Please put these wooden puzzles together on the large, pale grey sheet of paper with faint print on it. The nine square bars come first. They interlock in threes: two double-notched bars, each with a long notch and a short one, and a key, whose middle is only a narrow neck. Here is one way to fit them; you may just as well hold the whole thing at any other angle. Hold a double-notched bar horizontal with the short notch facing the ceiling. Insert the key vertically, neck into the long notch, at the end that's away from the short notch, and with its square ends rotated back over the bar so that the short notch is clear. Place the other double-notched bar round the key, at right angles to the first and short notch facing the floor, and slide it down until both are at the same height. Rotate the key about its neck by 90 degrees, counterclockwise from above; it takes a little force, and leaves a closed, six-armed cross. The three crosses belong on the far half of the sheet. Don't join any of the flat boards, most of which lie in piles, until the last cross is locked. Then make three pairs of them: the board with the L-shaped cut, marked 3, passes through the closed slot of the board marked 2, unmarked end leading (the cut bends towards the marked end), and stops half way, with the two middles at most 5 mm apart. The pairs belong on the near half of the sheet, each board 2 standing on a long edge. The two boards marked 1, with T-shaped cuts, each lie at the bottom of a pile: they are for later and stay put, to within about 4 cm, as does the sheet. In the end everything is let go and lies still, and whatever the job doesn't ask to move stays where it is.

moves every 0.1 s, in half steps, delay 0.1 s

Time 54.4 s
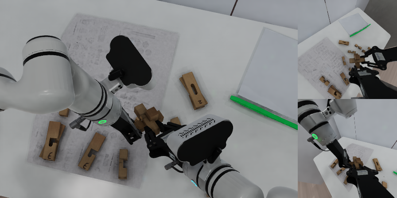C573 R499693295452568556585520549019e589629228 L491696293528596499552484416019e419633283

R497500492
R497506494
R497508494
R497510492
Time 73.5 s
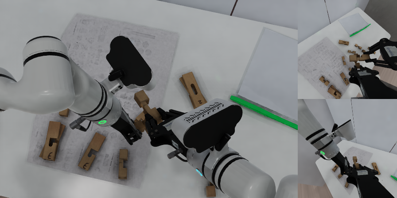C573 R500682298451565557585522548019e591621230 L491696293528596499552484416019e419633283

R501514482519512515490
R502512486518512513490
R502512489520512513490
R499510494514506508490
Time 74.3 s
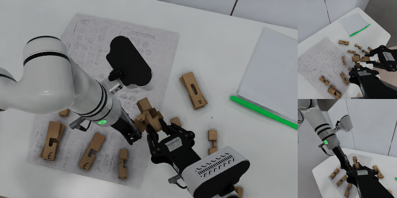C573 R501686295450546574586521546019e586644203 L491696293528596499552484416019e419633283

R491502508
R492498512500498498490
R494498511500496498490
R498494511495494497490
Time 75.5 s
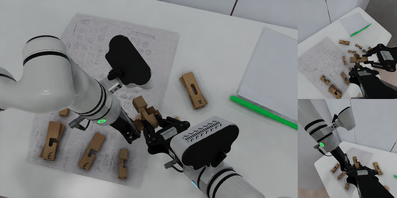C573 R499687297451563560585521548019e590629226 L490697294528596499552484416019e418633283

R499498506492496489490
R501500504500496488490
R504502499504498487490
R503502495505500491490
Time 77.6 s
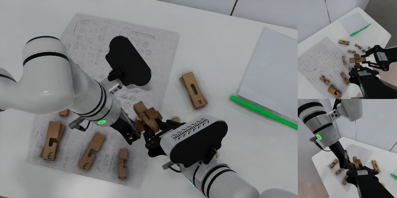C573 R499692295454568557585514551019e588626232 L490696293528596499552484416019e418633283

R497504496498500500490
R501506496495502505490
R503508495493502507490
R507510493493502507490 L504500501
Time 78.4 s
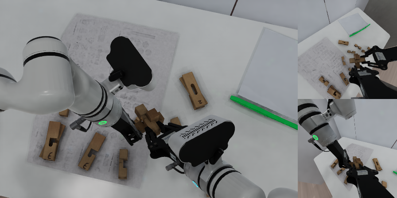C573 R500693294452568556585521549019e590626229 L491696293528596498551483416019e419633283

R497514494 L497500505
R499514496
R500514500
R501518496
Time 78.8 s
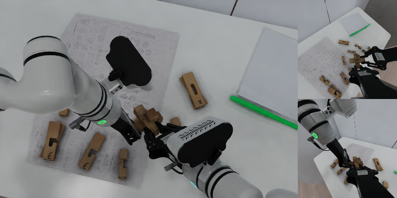C573 R499694295451567556585521549019e589628229 L491697293528596499552484416019e419633283

R501522492
R503518491 L504498497
R505514493 L506498497
R507512493 L508498497
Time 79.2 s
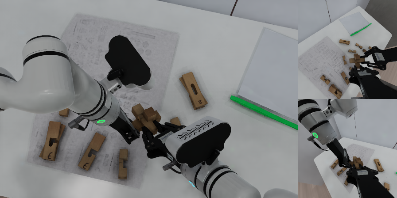C573 R498695295451566556584521549019e589629229 L490697294527596499552485416019e418633283

R507512493 L508498497
R507512493 L506498497
R507512493 L506498497
R507512493 L504498499
R505512493 L504498499
R505514493 L504498497
R505514493 L504498497
R505512493
R505512493
R505512493
R505512493
R505512493
R505512493
R505508495
R508502499
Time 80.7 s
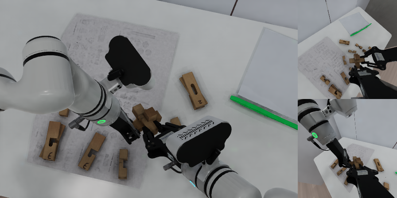C573 R499695295451567556584521549019e589628229 L490697294527596499552484416019e418633283

R506496499494500501490
R504492497492500501490
R502496500
L496502501
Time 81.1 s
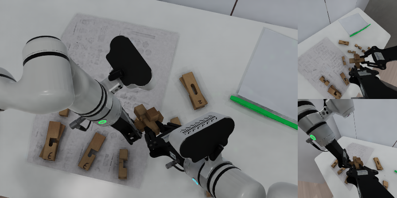C573 R500694295451569554585523548019e589625231 L491696293528596499552484416019e419633283

L496504501
L496504501
L496504501
L496502501
L496502501
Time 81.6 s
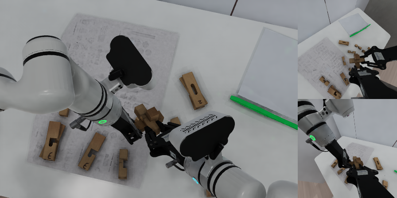C573 R500694295451569553585523548019e590624231 L491696293528596499552484416019e419633283

L496502501
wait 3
R499496494
R500494488
R498498490
R499502494 L499500504
R497506494 L499500504
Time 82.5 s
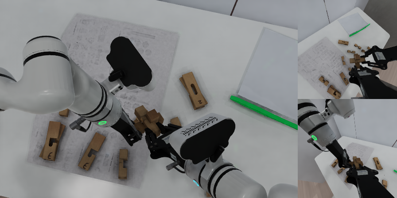C573 R500693294451569553585523548019e590624230 L491696293528596498551483416019e419633283

R497510492 L499500504
R498512498 L499500504
R501512504
R502508502
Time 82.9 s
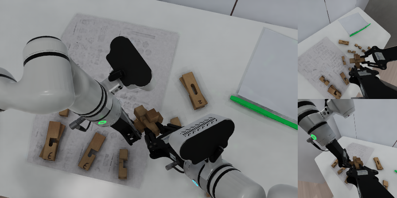C573 R499694294450568554584523548019e590625230 L491696293528596499552484416019e419633283

R501512496
R501516494
R499518492
R501510494
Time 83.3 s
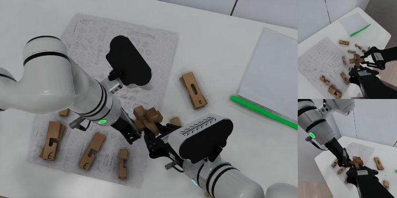C573 R499696294450568554584523549019e589626230 L491697293528596499552484416019e419633283

R502502498
R502502498
hold
hold
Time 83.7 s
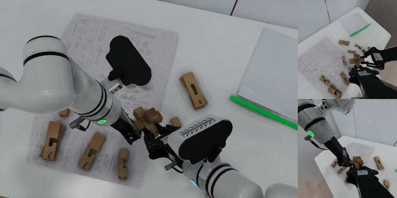C573 R499696294450569553584523548019e589626230 L491696293528596499552484416019e419633283

hold
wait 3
R500502498500500500514
R500502500500500500511
R500500500500500500509
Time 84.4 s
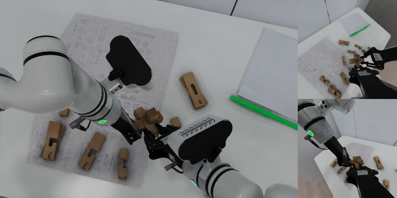C573 R499696294451569553584523548024e589626230 L491696293528596499552484416019e419633283

R502500500
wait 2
R507492493
R514484485
R519468503495500497500
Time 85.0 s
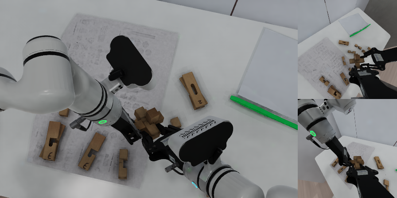C573 R499695293450569553584523549029e589625230 L491696293528596499552484416019e419633283

R521456525493500493500
R506468546499500492500
R497496541
R493510530
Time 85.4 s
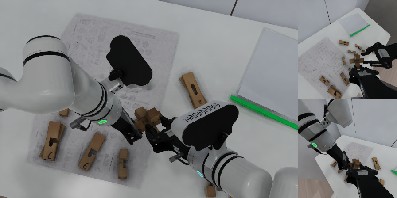C573 R501690296452572550585523548029e589615236 L491696293528596499552484416019e419633283

R494512521
R495510519500500498500
R496508515e489492516
R496508513
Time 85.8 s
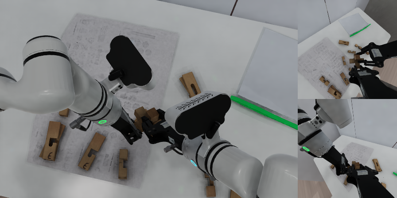C573 R499692300453573550585523547029e587615239 L491696293528596499552484416019e419633283

R496510511
R496512511
R497510509
R499506506500500498471
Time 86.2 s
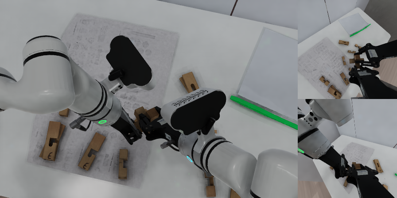C573 R498693302453573550585523547029e585616241 L491696293528596499552484416019e419633283

R503502504500500498471
R503500504500500500481
R503500504500500500481
R503500504500500500481
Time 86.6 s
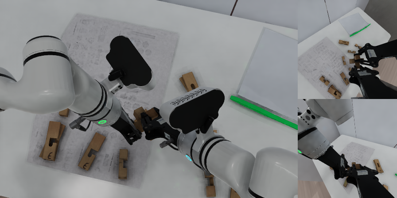C573 R498694302453573549585523548019e585616242 L491696293528596499552484416019e419633283

hold
hold
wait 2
R507504503502494500490 L497502505498506498490
R511508504502488500490 L493504507497512496490
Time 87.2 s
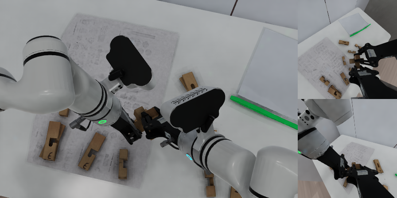C573 R498694302452573549584523549019e584614242 L491696293528596498550484415019e418633283

R517512503502478500490 L494502511497518494490
R520518501502470498490 L494502513497526492490
R515502518505472505490 L497502517497528492490
R507490527514480510490 L497500517497524492490
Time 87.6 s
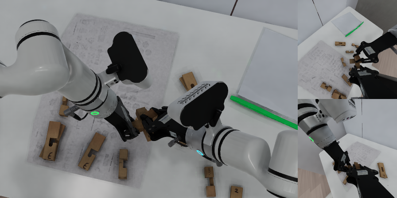C573 R497694302442570541574525563019e583604245 L490697295532594491534480408019e417632283

R507494519505486505490 L495500505497512496490
R504496513499492504490 L493502495496506499490
R503500508499480504490 L496504499495518497490
R503506504501470504490 L496504503495530495490
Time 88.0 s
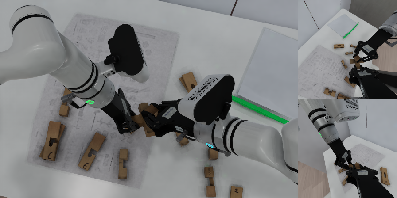C573 R497694303434566535564526572019e580601248 L490697297535593487522478405019e417631284

R503504506501470506490 L497504505495532493490
R503504506503470508490 L499504504493532493490
R501504508503470508490e479556510 L501504506493530493490
R502504510503470508490e470566513 L501504506495530493490
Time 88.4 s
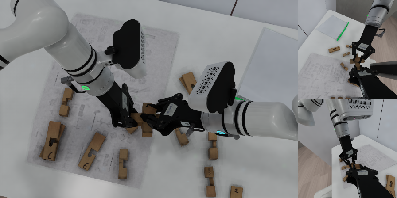C573 R496694302424562519544528585019e577606250 L490698299536590476497475403019e421629286

R501500506503480508490 L500500502497522494490
R500498500501488506490 L502498498496514499490
R499498492499488504490 L501498494498514498490
R496498490499488504490 L501500496497512496490
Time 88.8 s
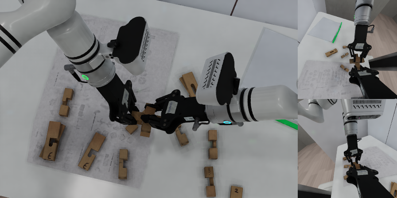C573 R496694301419558508529529591019e572615252 L490698300535588469482474405019e427627288

R497498492500490502490e487528498 L500500498498510498490
R497498496e497522494
R496496501
hold
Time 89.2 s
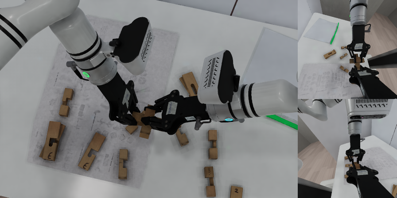C573 R496693300419558503524528593019e570618252 L491698300535588466476473407019e429625288

hold
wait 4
R500500500500500500514
R500500500500500500512
R500500500500500500510
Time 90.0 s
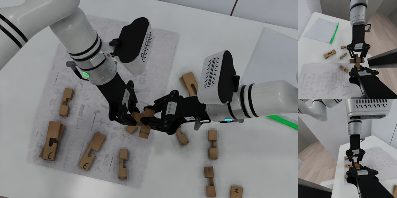C573 R496693300418557503524529593024e570619252 L490698300534588466476473407019e429625288

hold
hold
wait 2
R508496499
R516490499
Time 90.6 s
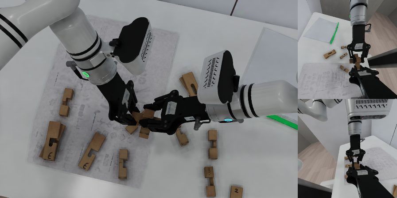C573 R496693300418557503524529593030e571618252 L490698300534588466476473407019e429625288

R532486498500506500500
R542488497500510498500
R545502490501518494500
R538514487503526491500e573486441
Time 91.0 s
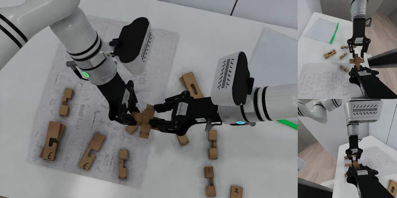C573 R501691300419558508529529591030e577616248 L490698300534588466476473407019e429625288

R535522480501526492500e566494436 L500506512510504500490
R526512485503526495500 L502512526518508501490
R528518487503528493510 L501516540527512501490
R531524480503528491510 L501518551533516502490
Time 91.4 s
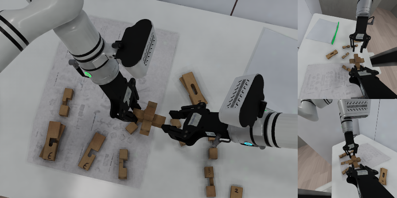C573 R508695298425562524548526584031e589613237 L491700303533591473472482406019e429626288

R529528481501526492506 L501520555535516504490
R529528481501526494500 L501520555535516504490
R527528481501526492500 L501520553533518502490
R527528479501528492500 L501520553533518502490
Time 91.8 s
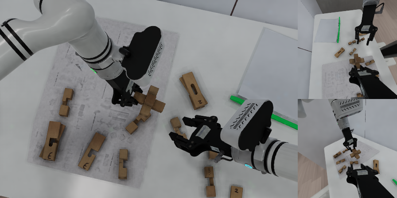C573 R514700295435565539565522573039e594612230 L491704315528596492461504408019e428626288

R525526481503526491500e511502480 L501522553535516504490
R527530479501528492500 L505522550535516504490
R525528481501528492500 L506520548533518502490
R525530479501526492500 L504520548533518502490
